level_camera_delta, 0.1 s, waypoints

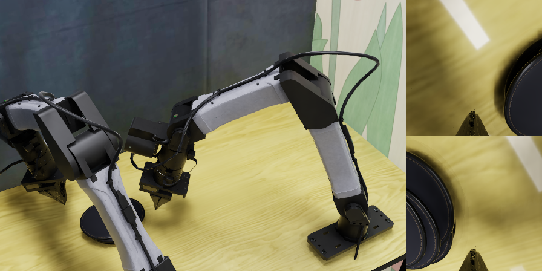R -103 836 782, -27 96 4, 96 27 -11, 0. L -319 840 802, 25 97 -1, 96 -25 -9, 0. Camera 905, 0 63 77, 100 0 0

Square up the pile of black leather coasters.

R501506494498499498500 L505501495498502497500
